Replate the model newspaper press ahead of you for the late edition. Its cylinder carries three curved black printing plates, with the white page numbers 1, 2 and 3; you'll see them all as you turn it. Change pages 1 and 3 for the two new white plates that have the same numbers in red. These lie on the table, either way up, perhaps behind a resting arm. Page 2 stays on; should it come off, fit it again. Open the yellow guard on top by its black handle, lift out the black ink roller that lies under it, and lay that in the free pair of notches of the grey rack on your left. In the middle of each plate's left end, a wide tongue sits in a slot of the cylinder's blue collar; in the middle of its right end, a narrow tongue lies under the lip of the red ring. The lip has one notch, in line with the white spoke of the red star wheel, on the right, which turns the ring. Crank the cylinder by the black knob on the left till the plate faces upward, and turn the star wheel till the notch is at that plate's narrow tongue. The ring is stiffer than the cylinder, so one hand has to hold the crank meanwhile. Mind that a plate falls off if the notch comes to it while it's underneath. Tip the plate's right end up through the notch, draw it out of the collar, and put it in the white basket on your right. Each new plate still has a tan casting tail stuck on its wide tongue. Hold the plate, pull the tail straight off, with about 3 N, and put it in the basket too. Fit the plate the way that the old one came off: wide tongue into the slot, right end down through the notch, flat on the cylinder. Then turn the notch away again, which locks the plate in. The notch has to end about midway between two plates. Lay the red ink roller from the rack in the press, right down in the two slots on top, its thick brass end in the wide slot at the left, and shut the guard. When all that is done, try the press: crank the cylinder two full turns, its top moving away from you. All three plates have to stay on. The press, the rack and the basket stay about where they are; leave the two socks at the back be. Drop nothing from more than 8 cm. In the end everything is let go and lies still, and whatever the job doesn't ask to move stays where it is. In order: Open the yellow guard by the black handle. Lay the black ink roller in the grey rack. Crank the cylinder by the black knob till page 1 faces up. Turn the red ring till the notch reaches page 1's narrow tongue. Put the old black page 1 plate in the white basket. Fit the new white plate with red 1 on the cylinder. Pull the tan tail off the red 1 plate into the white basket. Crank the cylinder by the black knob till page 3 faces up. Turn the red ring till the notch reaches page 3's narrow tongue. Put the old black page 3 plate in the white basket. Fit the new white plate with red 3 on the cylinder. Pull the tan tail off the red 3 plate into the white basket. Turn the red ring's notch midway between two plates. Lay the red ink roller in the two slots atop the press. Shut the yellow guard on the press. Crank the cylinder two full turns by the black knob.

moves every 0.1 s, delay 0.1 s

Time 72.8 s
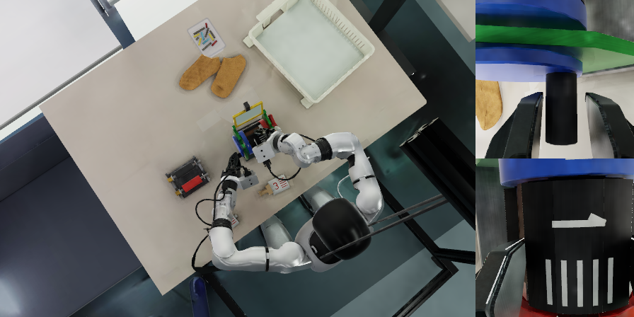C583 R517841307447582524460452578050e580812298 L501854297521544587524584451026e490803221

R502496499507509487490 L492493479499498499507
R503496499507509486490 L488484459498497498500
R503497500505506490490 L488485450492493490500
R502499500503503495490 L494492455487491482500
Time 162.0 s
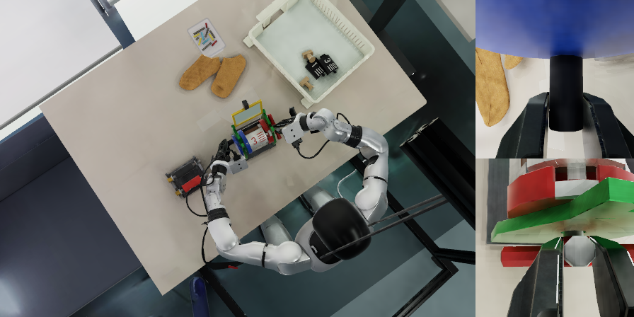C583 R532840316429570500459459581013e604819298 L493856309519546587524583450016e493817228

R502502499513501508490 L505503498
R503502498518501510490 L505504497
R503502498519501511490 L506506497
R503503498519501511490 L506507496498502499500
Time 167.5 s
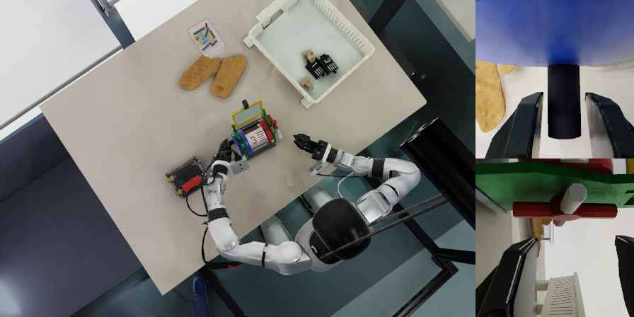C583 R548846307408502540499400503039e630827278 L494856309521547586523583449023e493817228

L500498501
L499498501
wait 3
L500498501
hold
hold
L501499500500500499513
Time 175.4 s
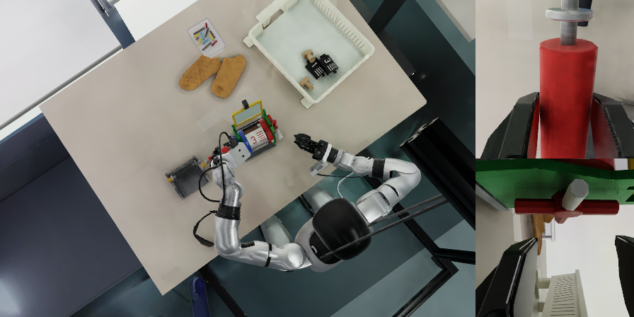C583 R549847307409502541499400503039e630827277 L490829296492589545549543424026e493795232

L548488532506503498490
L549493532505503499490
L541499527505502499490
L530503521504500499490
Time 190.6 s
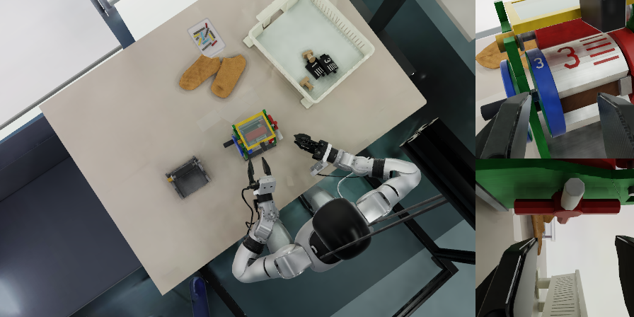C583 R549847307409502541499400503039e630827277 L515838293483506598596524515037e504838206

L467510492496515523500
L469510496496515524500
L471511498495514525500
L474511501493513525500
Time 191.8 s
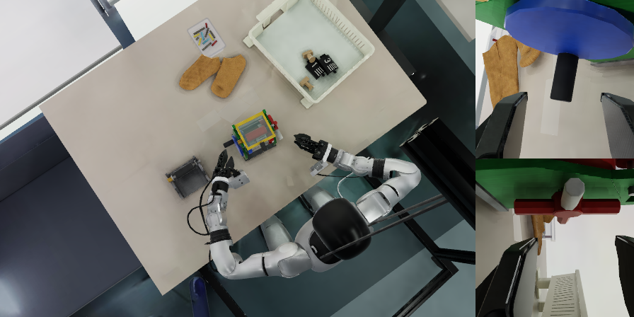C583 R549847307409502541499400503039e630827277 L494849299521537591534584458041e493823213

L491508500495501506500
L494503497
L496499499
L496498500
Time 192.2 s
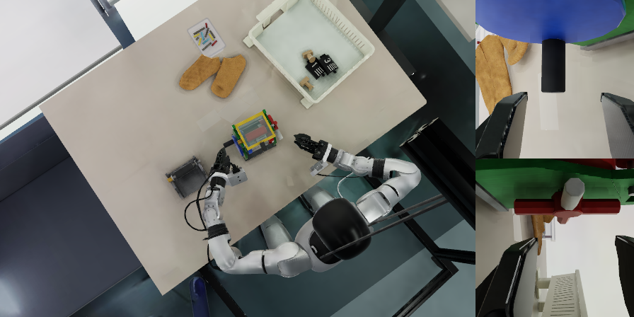C583 R549847307409502541499400503039e630827277 L492852299521544587523584451041e493822217

L495498500
L495498500
L495498500
L495498500
L495498500
L495498500
L495498500
L495498500
L496498500
L496498500
L497498500
L497498500
L497498500
L497498500
L496498500
L497497500
L497498500
L498498500
L498498500
L498498500
L501502509500500500500
L503506519499501499500
L504510524497501500490
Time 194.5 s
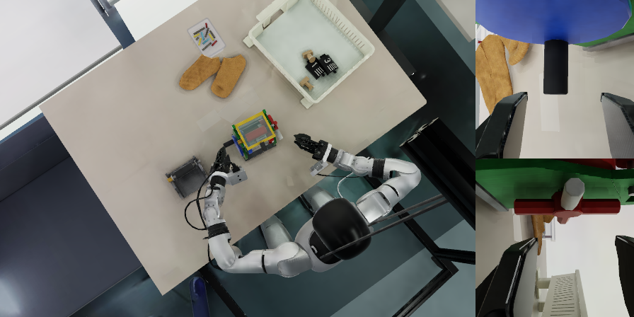C583 R549847307409502541499400503039e630827277 L493852302521544587524584452041e493823218

L504514523496501500490
L501510513497500501474
L499506505498500501478
L498502500499500501489
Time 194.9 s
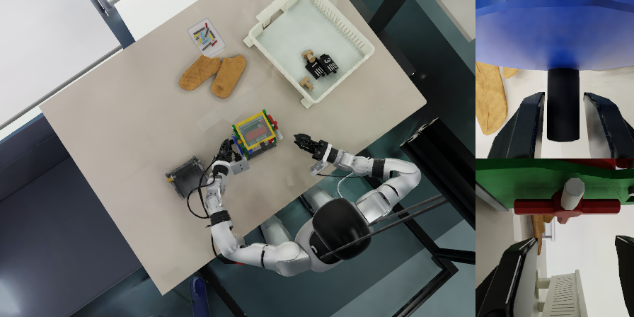C583 R549847307409502541499400503039e630827277 L495855309522546586524583450019e495825226

L499501500499500501495
L499501500499500500495
L499501500499500500495
L500504497499500501505
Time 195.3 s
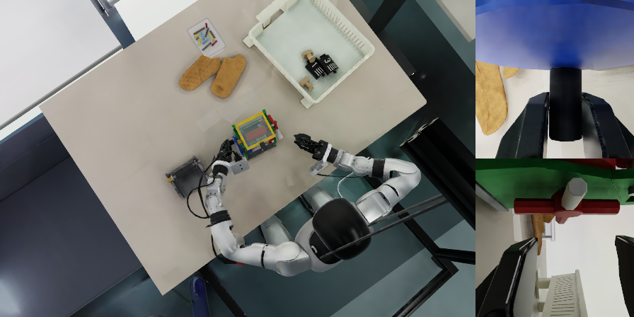C583 R549847307409502541499400503039e630827277 L495855309523546586524583450016e495825226

L501506495
L503508491
L504508489
L505506487
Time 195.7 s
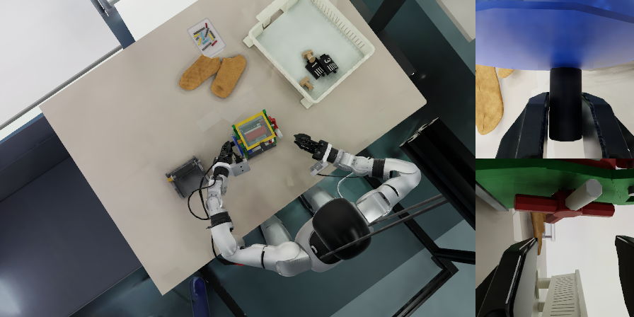C583 R549847307409502541499400503039e630827277 L495857307523545586524583450016e495825225

L506504486
L506501486
L506498486
L506495487
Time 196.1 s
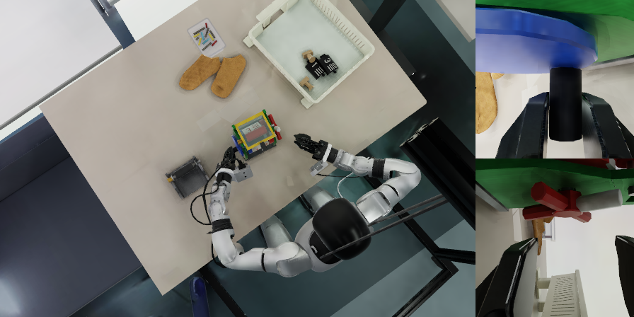C583 R549847307409502541499400503039e630827277 L498858302522545586524583450016e494825219

L505493487
L504490489
L503489490
L502487493
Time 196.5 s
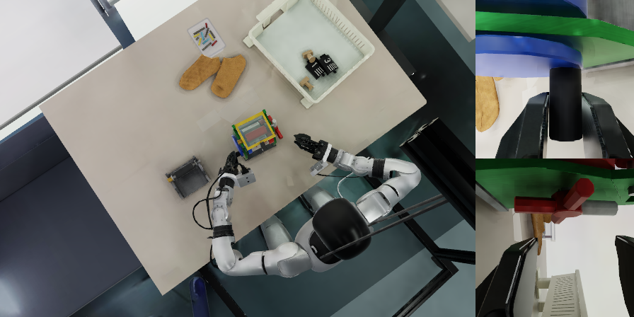C583 R549847307409502541499400503039e630827277 L500855298522546586523583450017e493823215

L501485495
L500484498
L498484501
L497484504
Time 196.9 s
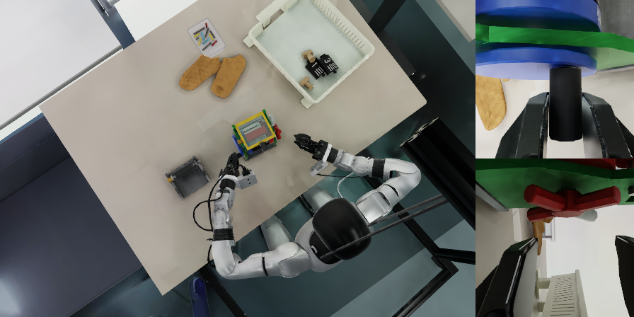C583 R549847307409502541499400503039e630827277 L500850297522547586523583449017e493821213

L495483506
L493482510e500501508
L493484512e500503510
L491488514
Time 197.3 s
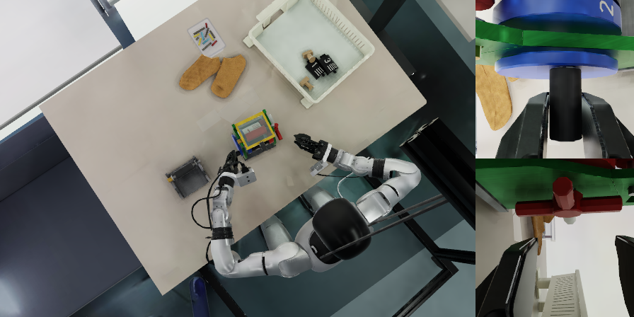C583 R549847307409502541499400503039e630827277 L499846299523548585523582448016e492820214

L492491514
L492497514
L492501513
L492505513
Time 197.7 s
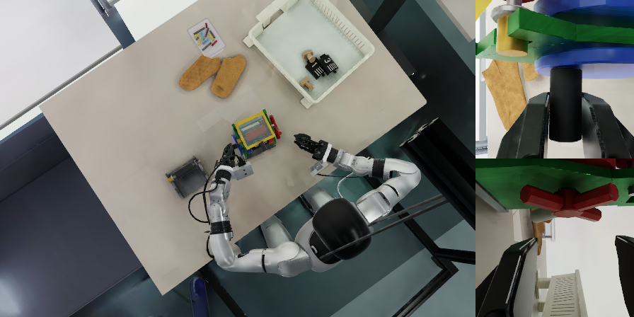C583 R549847307409502541499400503039e630827277 L497843304522546586524583450016e492821219

L492508512
L493512510
L494514508
L495517506
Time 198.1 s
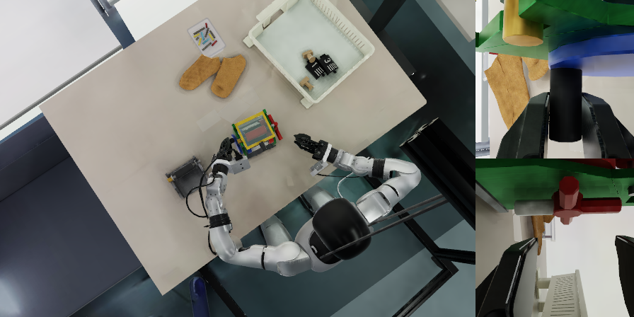C583 R549847307409502541499400503039e630827277 L495845309522545586523584450016e493822225

L496519504
L497521501
L498522498
L500522494
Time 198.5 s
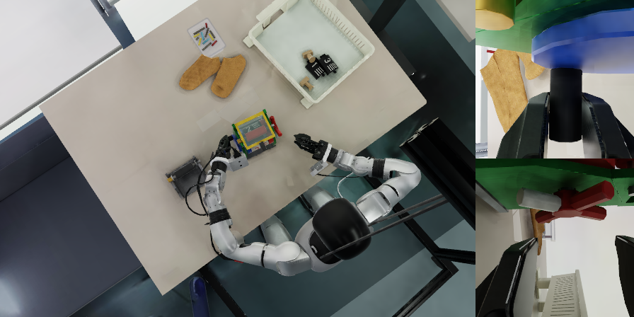C583 R549847307409502541499400503039e630827277 L494849311522544587523584452016e495823228

L502523492497500500500
L502517493
L503512493
L503508494
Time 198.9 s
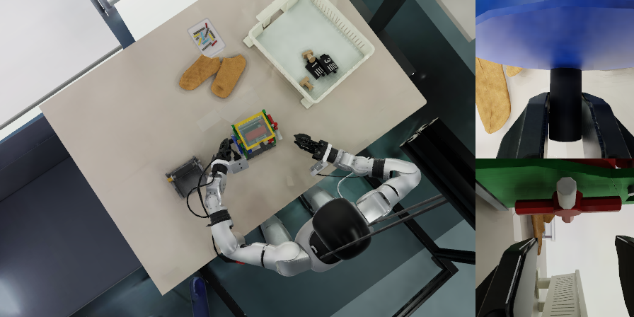C583 R549847307409502541499400503039e630827277 L494854309522545586525583450016e495825227

L503508493
L502505495
L503505494
L503505493
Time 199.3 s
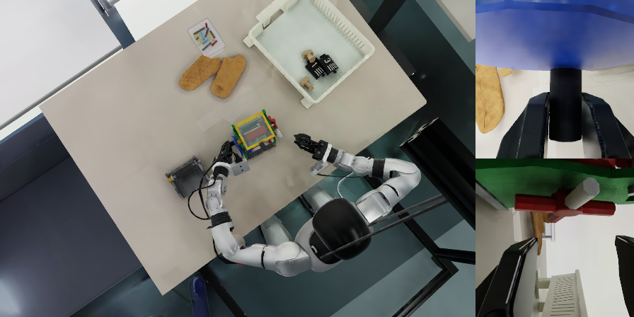C583 R549847307409502541499400503039e630827277 L495857307522545586525583450016e495826225

L503504494
L501503497
L500502498
L500501500499501500514
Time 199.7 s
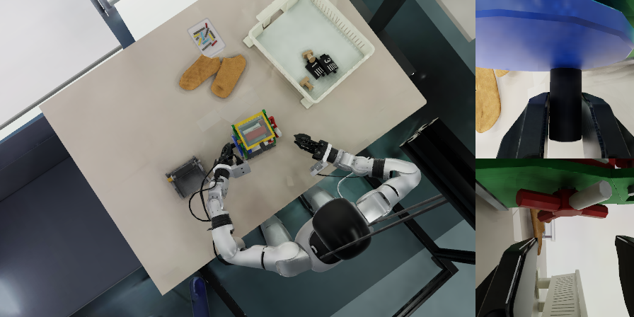C583 R549847307409502541499400503039e630827277 L496857306522545586525583450016e495827224

L499501501499501500507
hold
L501499501
L501499501
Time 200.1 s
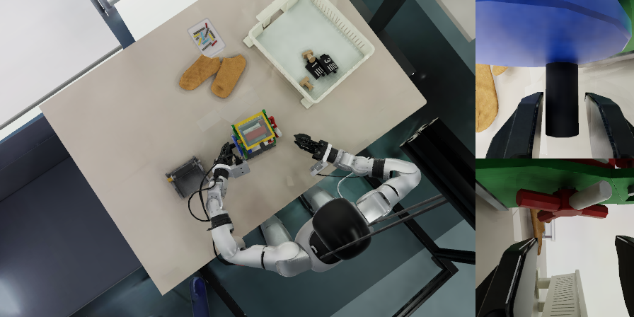C583 R549847307409502541499400503039e630827277 L495858306522547586524583449023e495827224

L501498501
L501498501
L501498501
L501498501
L501498501
L501499501
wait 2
L500500500500500500488
L500499500500500500488
L500500500500500500494
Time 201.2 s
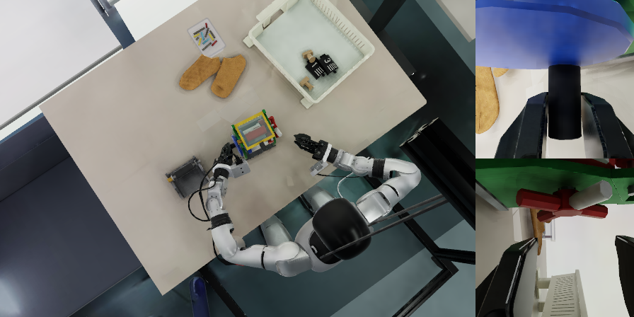C583 R549847307409502541499400503039e630827277 L495858306522546586523583449017e495826224

L500500500500500500495
L500500500500500500495
L500500500500500500495
L502501497500500500505
L503502494
L505502490
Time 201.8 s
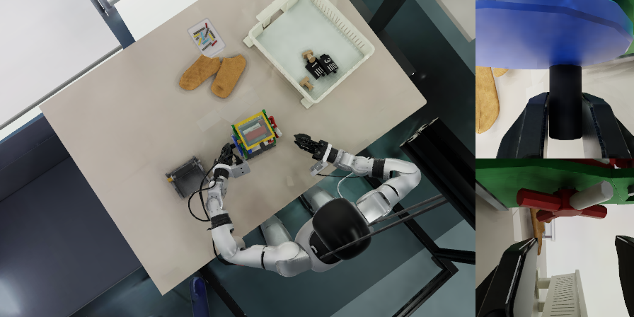C583 R549847307409502541499400503039e630827277 L495858306522546586524583449016e495826223

L507502488
L508499486
L508497486
L507494487
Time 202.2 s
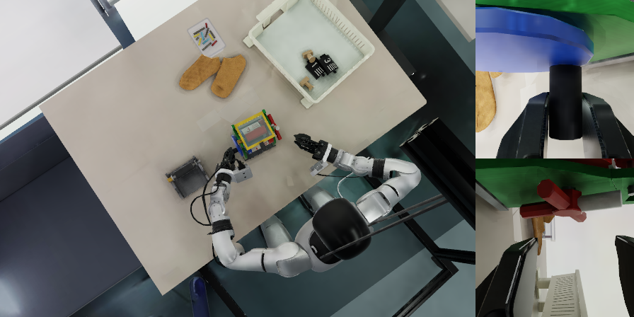C583 R549847307409502541499400503039e630827277 L497858302522546586523583449016e495826219

L507492488
L506490490
L505488492
L503487494
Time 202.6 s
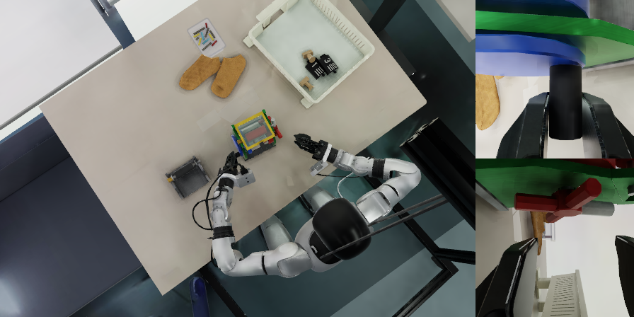C583 R549847307409502541499400503039e630827277 L499854298522546586524583450016e494824214

L503486496
L501485499
L500485501
L499485504
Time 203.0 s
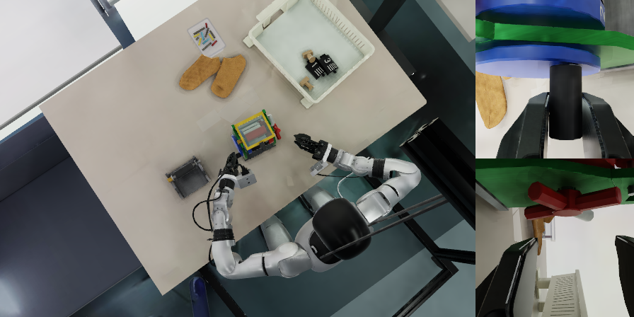C583 R549847307409502541499400503039e630827277 L500850297522547586524583449016e493822213

L497484506
L495485510
L494487512
L494492513
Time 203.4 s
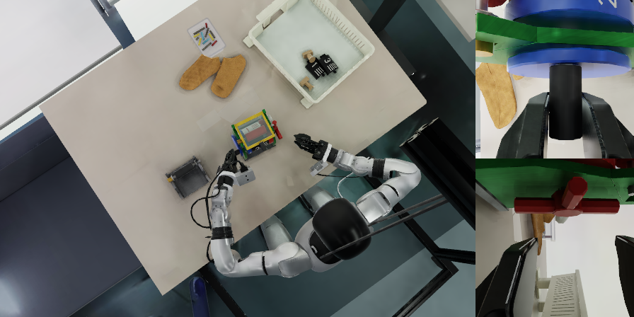C583 R549847307409502541499400503039e630827277 L498845300522547586523583449016e492821215

L494496512
L494500512
L494502513
L494506512
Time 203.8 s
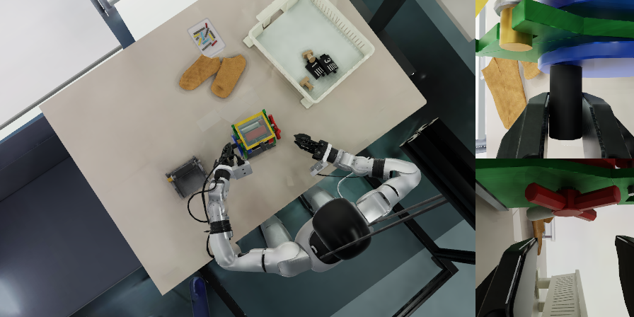C583 R549847307409502541499400503039e630827277 L496843304522546586524583449016e492821220

L494509512
L495512510
L496514508
L497516505
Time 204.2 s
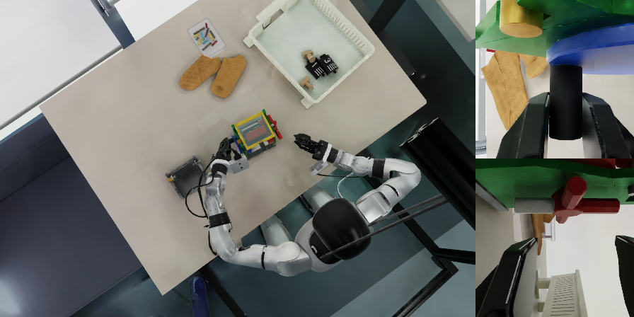C583 R549847307409502541499400503039e630827277 L494845309522546586524583450016e493822225

L498517504
L500519501
L501521498
L503521495
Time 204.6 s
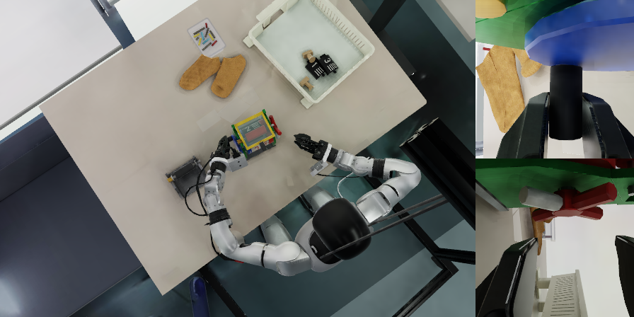C583 R549847307409502541499400503039e630827277 L493849311522545587524584451016e495824228

L504522492
L506521489
L507518488
L507511489
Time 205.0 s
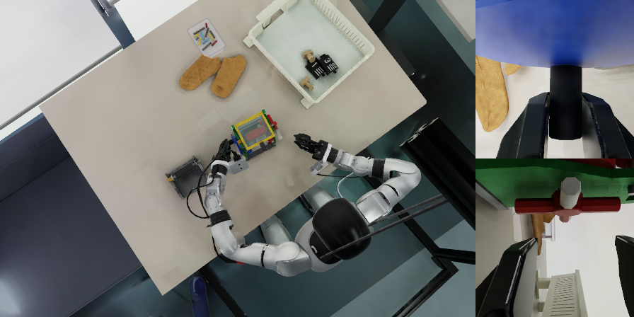C583 R549847307409502541499400503039e630827277 L494856308522546586525583450016e495826226

L506506491
L504504494
L503502497
L502501499500501501524
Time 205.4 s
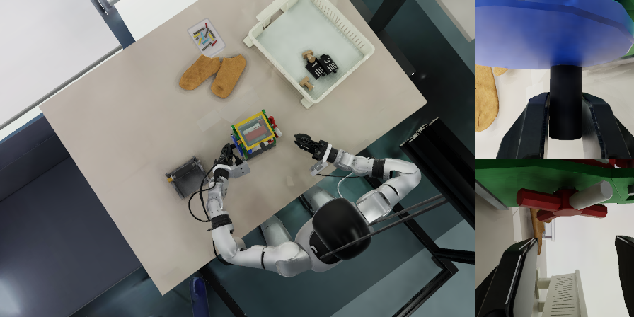C583 R549847307409502541499400503039e630827277 L495858306522546586525583450016e495827223

L502501499500501501524
L500502499499500501514
L500502499
L499502499
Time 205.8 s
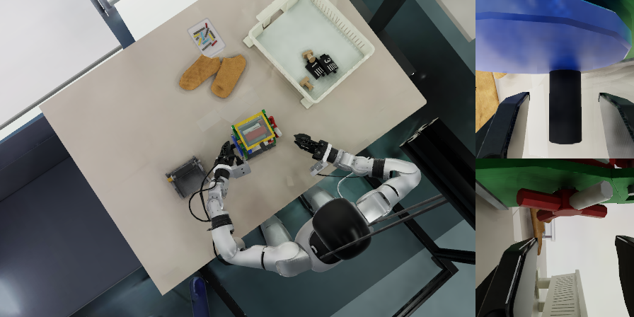C583 R549847307409502541499400503039e630827277 L496858306523546586524583449039e495827223

L499502499
L499502499
L496495486500500501508
L494490477500500501508
L495486475
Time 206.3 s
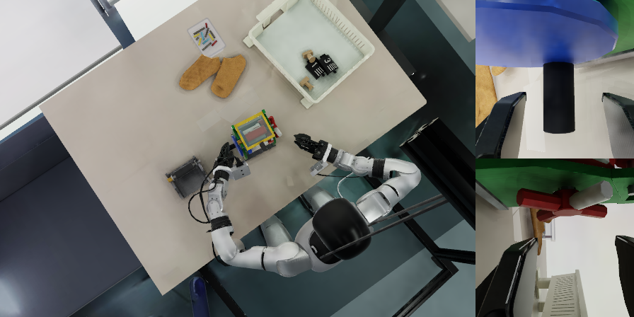C583 R549847307409502541499400503039e630827277 L495857303522547585523582448044e495826221

L499488487
L498490489501500499508
L497491488501499499508
L496492486
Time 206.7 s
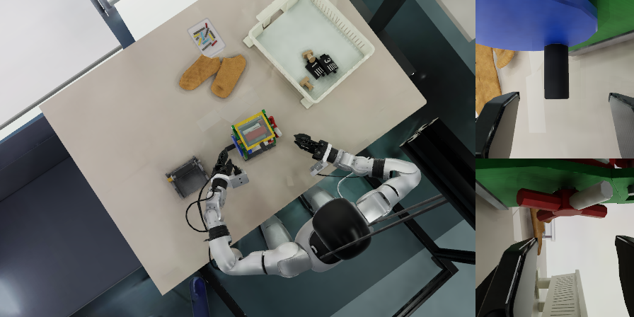C583 R549847307409502541499400503039e630827277 L494854297522547585523583449052e493823215

L498492489
L497492492
L497493492
L497494492
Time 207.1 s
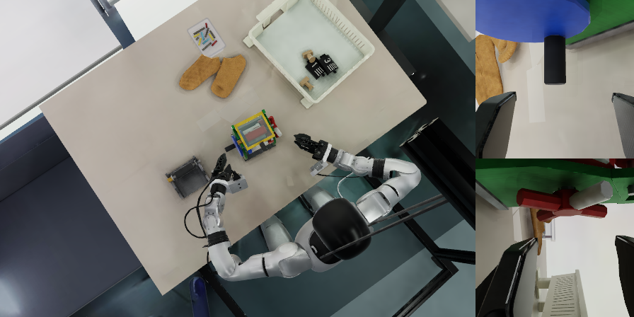C583 R549847307409502541499400503039e630827277 L493852293522547586524583449054e493821211

L497495492e501500493
L497495493e501501494
L497496496
L498497498
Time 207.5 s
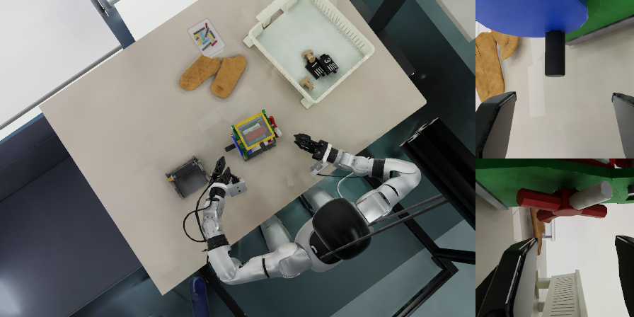C583 R549847307409502541499400503039e630827277 L492851291522546586524583449054e493821209

L497499499
L498500498
L497500498
L497500498
L497500499
L497500499
L497500498
L497500498
L497500499
L497500499
L497500499
L497500499
L497500499
L497500499
L497500499
L497501499
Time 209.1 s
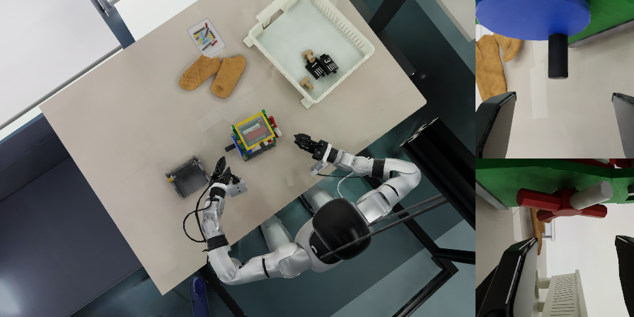C583 R549847307409502541499400503039e630827277 L493850291523546586524583450054e493821208

L498501498
L498501499
hold
hold
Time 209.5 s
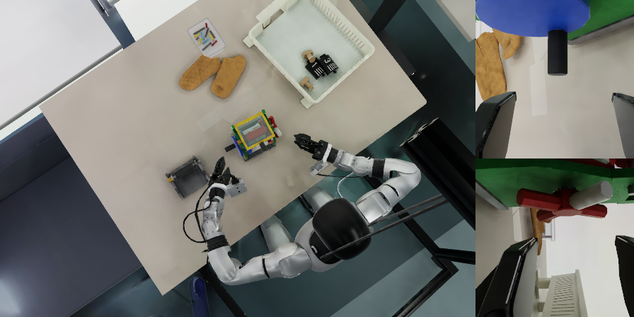C583 R549847307409502541499400503039e630827277 L492850290522546586524583450054e493821208

hold
hold
hold
hold
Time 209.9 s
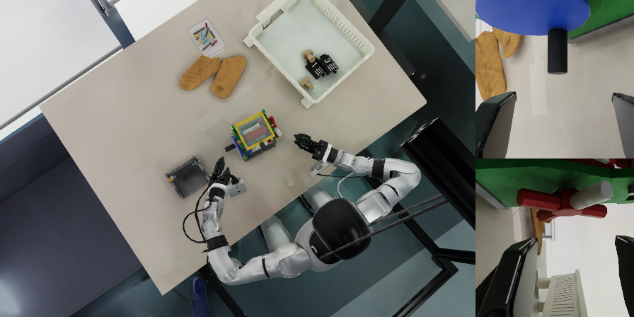C583 R549847307409502541499400503039e630827277 L492850290522546586524583450054e493821208

hold
hold
hold
hold
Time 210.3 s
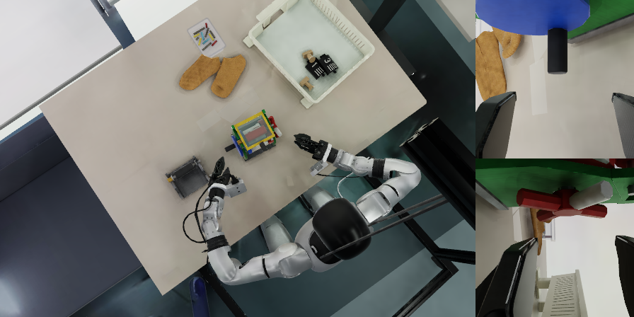C583 R549847307409502541499400503039e630827277 L492850290522546586524583450054e493821208

hold
hold
hold
hold
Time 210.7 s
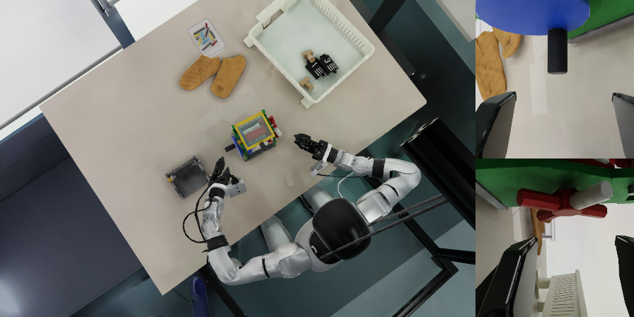C583 R549847307409502541499400503039e630827277 L492850290522546586524583450054e493821208

done
